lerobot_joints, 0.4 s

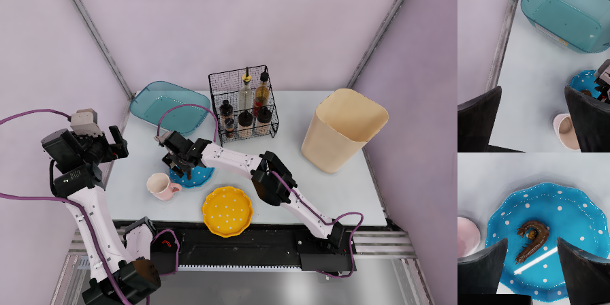R joints 62 143 126 -35 5 5, 292 224 55, 36 51 -78, 81 -58 0, 67. L joints 33 49 56 -37 21 11, 255 408 274, 89 14 -43, 16 -99 0, 85. Camera -124 8 849, 51 3 -86, 1 -100 -3
{"right_j1.pos": 61.7, "right_j2.pos": 143.2, "right_j3.pos": 125.7, "right_j4.pos": -35.0, "right_j5.pos": 4.5, "right_j6.pos": 5.2, "right_grip.pos": 78, "left_j1.pos": 33.5, "left_j2.pos": 49.0, "left_j3.pos": 56.2, "left_j4.pos": -36.5, "left_j5.pos": 21.2, "left_j6.pos": 11.3, "left_grip.pos": 100}

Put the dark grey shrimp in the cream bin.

{"right_j1.pos": 61.7, "right_j2.pos": 145.7, "right_j3.pos": 124.2, "right_j4.pos": -32.9, "right_j5.pos": 4.4, "right_j6.pos": 5.2, "right_grip.pos": 79, "left_j1.pos": 33.5, "left_j2.pos": 49.0, "left_j3.pos": 56.2, "left_j4.pos": -36.5, "left_j5.pos": 21.2, "left_j6.pos": 11.3, "left_grip.pos": 100}
